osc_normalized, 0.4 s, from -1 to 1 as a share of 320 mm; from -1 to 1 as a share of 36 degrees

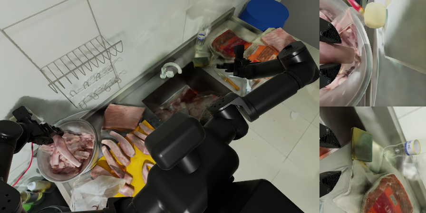R 276 -725 143, 64 -34 -69, -54 -84 -8, 42. L 546 324 217, 26 0 -97, 2 -100 0, 38. Camera 7 115 1033, 33 -31 -89, -69 -72 0

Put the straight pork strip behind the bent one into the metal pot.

[0.000, 0.000, 0.000, 0.000, 0.000, 0.000, 0.20, -0.001, -0.002, -0.015, -0.007, -0.001, -0.006, 1.00]
